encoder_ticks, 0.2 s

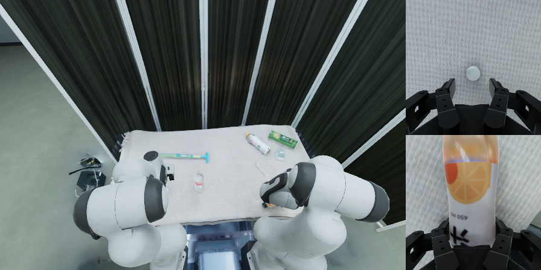R joints -37 2 14 -172 -6 173 -1, 285 -359 26, 0 0 -100, -87 -49 0, 57. L joints 14 -8 -4 -165 -1 157 44, 345 310 86, -1 0 -100, -98 -20 1, 52. Camera -109 43 1116, 64 3 -77, 2 -100 -2
1631,2068,2208,94,1977,4022,2039,57,2203,1960,2001,171,2031,3833,2551,52

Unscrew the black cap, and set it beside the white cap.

1636,2044,2224,91,2044,3999,1995,17,2192,1942,1999,168,2030,3823,2568,52
